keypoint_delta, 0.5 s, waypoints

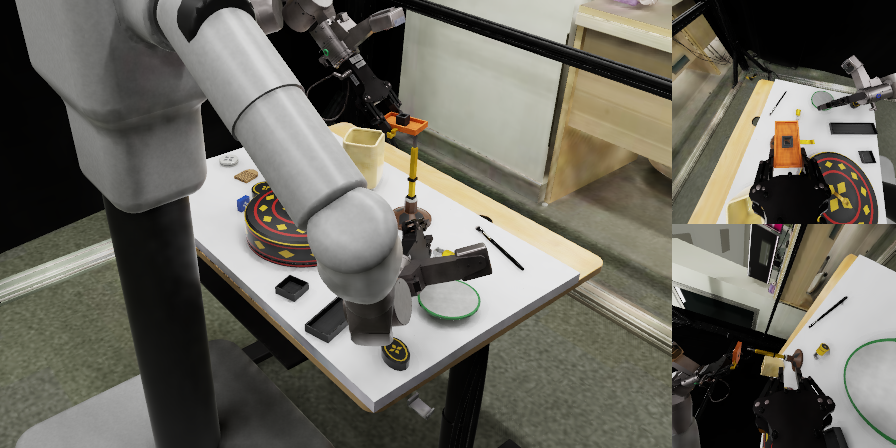R 155 684 1010, 36 13 92, 25 94 -23, 21. L 104 565 1204, 58 71 -40, -57 0 -82, 46. Camera 783, 0 55 83, 100 0 0

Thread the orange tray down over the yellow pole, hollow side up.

R521510444493484501466498513 L511503485518501531468501454
